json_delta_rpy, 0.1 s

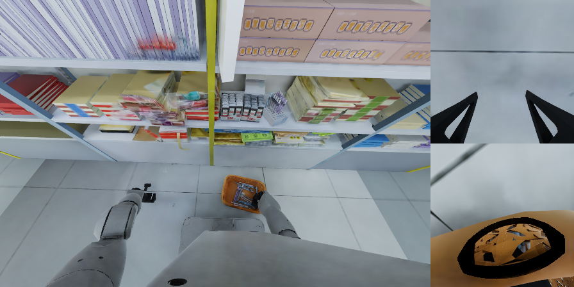R 296 -272 17, -8 1 -100, -86 50 7, 9. L 308 576 49, 0 0 -100, 0 -100 0, 89. Base. Camera 159 61 1153, 53 0 -85, 2 -100 1

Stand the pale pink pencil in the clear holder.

{"right": {"position": {"x": -0.7, "y": -1.0, "z": -1.0}, "rotation": {"roll": -0.1, "pitch": 0.2, "yaw": 0.0}, "grip": 0.09}}
